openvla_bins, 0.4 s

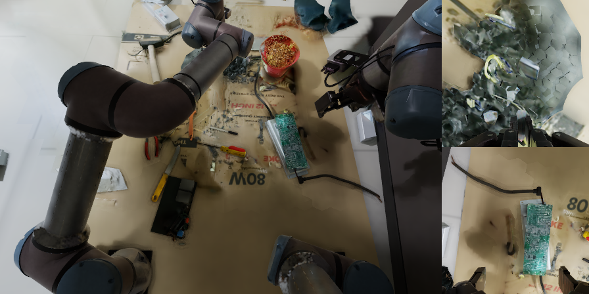R 305 -96 586, -1 25 97, -99 16 -5, 87. L -8 -432 968, 9 14 99, -56 -81 16, 12. Camera 779, 0 -39 -92

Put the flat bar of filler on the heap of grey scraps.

128 128 128 128 128 128 255 128 131 135 128 128 128 0
